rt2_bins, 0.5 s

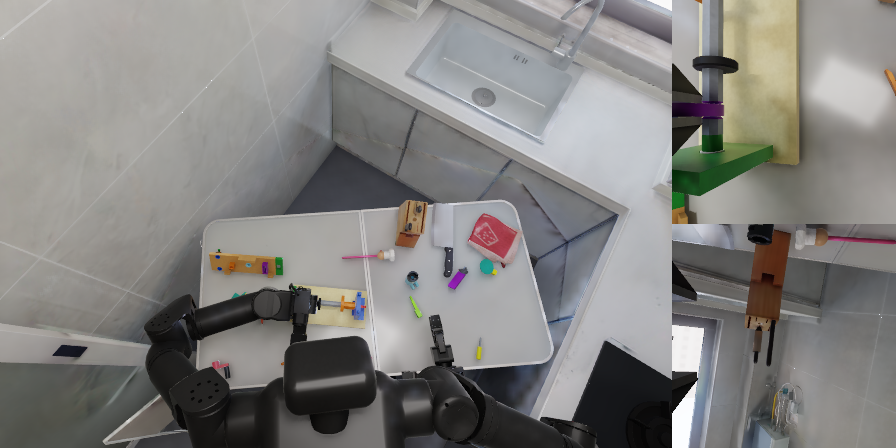R 192 -317 212, 100 5 4, -5 16 99, 52. L 294 64 114, 25 -2 -97, 17 99 2, 10. Camera 76 -20 1373, 35 -2 -93, -8 -100 0

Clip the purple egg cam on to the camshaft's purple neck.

0 128 128 128 128 128 128 129 128 128 120 128 128 128 255
